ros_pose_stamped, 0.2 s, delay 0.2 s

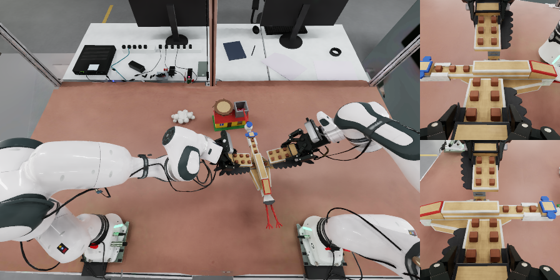R 322 -338 279, -15 68 -72, 99 14 -8, 71. L 290 -106 280, 5 -71 -70, -99 -14 8, 71. Camera 1 -1 1046, 44 1 -90, 1 -100 -1
right_pose: {position: {x: 0.3221, y: -0.3378, z: 0.2793}, orientation: {x: -0.619, y: -0.690, z: -0.216, w: 0.306}}
right_gripper: {position: 0.0708}
left_pose: {position: {x: 0.2895, y: -0.1055, z: 0.2800}, orientation: {x: 0.706, y: -0.592, z: 0.268, w: 0.281}}
left_gripper: {position: 0.0707}

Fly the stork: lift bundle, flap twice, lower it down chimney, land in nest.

right_pose: {position: {x: 0.3264, y: -0.3412, z: 0.2763}, orientation: {x: -0.621, y: -0.690, z: -0.216, w: 0.303}}
right_gripper: {position: 0.0311}
left_pose: {position: {x: 0.2930, y: -0.1035, z: 0.2767}, orientation: {x: 0.706, y: -0.595, z: 0.266, w: 0.278}}
left_gripper: {position: 0.0310}
